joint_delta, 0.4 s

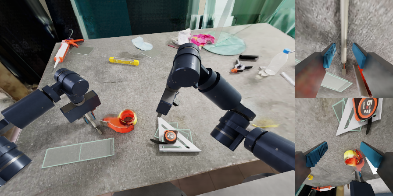R joints 152 -101 44 81 43 -117 8, 493 -155 151, 10 14 -99, -83 56 0, 69. L joints -139 -100 145 -53 -34 92 -80, 584 207 27, -1 1 -100, 53 -85 -1, 36. Torso joints 554. Base. Head -11 52. Camera 152 -17 681, 61 -12 -78, -20 -98 0

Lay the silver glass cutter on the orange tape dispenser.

R500500500500500500500498 L519490481504534494510464 B500500500 E500500
